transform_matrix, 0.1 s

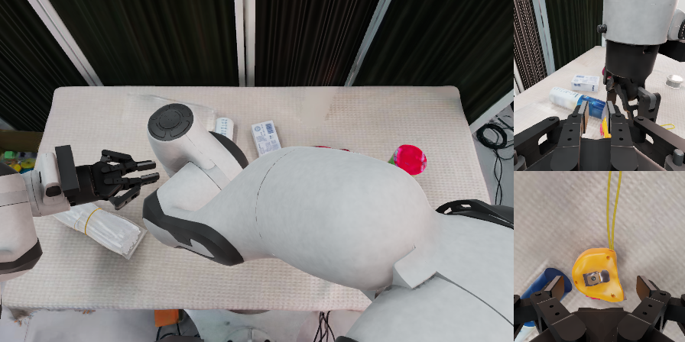R 439 146 61, 0 0 -100, -70 71 0, 85. L 446 246 151, 39 -86 -31, -90 -43 4, 22. Camera 196 10 834, 37 1 -93, 6 -100 1
right matrix: -0.715 -0.700 -0.004 0.439 -0.700 0.715 0.000 0.146 0.003 0.003 -1.000 0.061; gripper: 0.085
left matrix: 0.165 -0.904 0.395 0.446 -0.270 -0.426 -0.863 0.246 0.949 0.036 -0.314 0.151; gripper: 0.022

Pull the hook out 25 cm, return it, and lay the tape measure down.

right matrix: -0.695 -0.719 -0.007 0.434 -0.719 0.695 0.007 0.139 0.000 0.009 -1.000 0.049
left matrix: 0.163 -0.904 0.396 0.446 -0.271 -0.427 -0.863 0.246 0.949 0.034 -0.314 0.151
